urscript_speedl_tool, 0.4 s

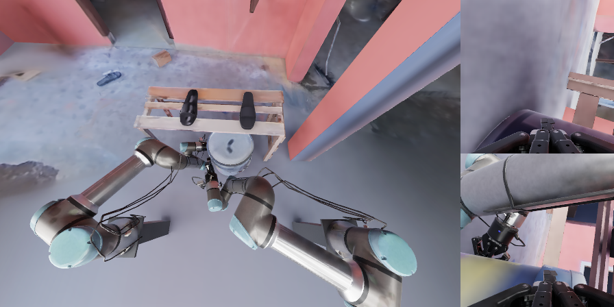R -145 894 325, -20 21 96, -19 -97 17, 1. L -97 1126 532, 88 43 22, 34 -88 33, 0. Camera 1178, 0 92 38, 100 1 0

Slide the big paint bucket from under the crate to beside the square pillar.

speedl(in_tool([-0.013, 0.007, 0.001, 0.00, 0.00, 0.01]), a=5) # right
rq_move(255) # right
speedl(in_tool([-0.001, 0.006, -0.003, 0.00, 0.00, 0.00]), a=5) # left
rq_move(255) # left
